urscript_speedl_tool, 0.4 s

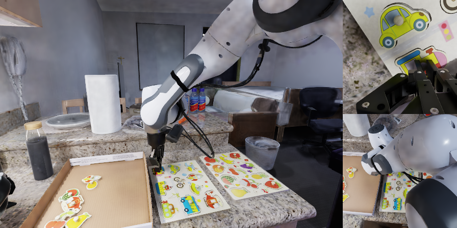R -56 393 622, 3 100 -2, -23 -1 -97, 12. Camera 413, 0 25 97, 100 0 0

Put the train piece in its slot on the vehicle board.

speedl(in_tool([0.000, 0.000, -0.007, 0.00, 0.01, 0.01]), a=5)
rq_move(177)
